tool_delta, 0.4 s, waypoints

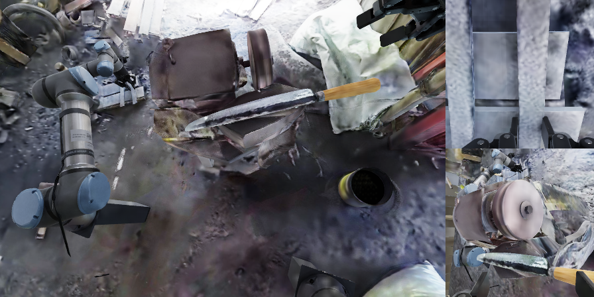R 197 385 303, -71 70 7, 70 71 8, 88. L -766 1273 774, 5 97 -24, 97 0 23, 28. Camera 1335, -14 95 27, 99 15 0

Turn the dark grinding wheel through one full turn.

R500500499501499500500 L499500505501500502472
